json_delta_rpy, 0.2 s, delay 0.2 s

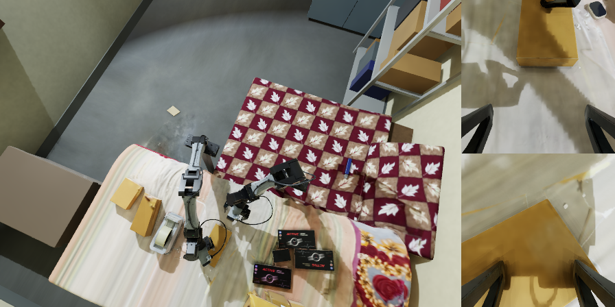R 545 -8 52, 33 51 -79, 81 -58 -4, 71. L 307 50 99, 66 -8 -75, -10 -99 2, 97. Camera 326 39 1331, -27 -11 -96, -37 93 0

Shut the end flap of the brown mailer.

{"right": {"position": {"x": 4.0, "y": 1.4, "z": 16.8}, "rotation": {"roll": 0.1, "pitch": 0.0, "yaw": 0.0}}, "left": {"grip": 1.00}}
